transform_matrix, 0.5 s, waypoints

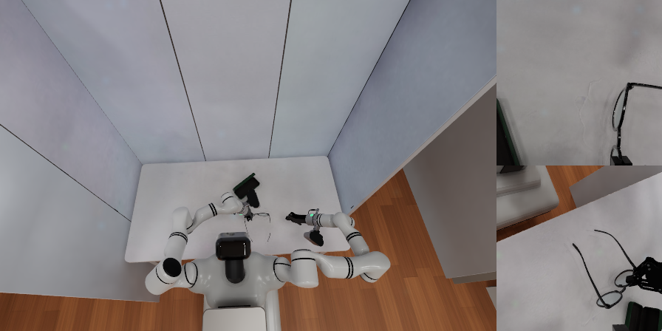R 277 -263 177, 31 58 -75, 36 66 66, 0. L 339 -80 76, 11 -31 -94, -98 -18 -6, 3. Camera -114 -33 1474, 48 -3 -88, -6 -100 0
right matrix: -0.878 0.362 0.312 0.277 0.478 0.659 0.580 -0.263 0.004 0.659 -0.752 0.177; gripper: 0.000
left matrix: 0.153 -0.982 0.113 0.339 -0.934 -0.181 -0.308 -0.080 0.323 -0.058 -0.945 0.076; gripper: 0.003

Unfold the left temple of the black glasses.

left matrix: 0.115 -0.989 0.089 0.333 -0.940 -0.138 -0.312 -0.086 0.321 -0.048 -0.946 0.049; gripper: 0.000
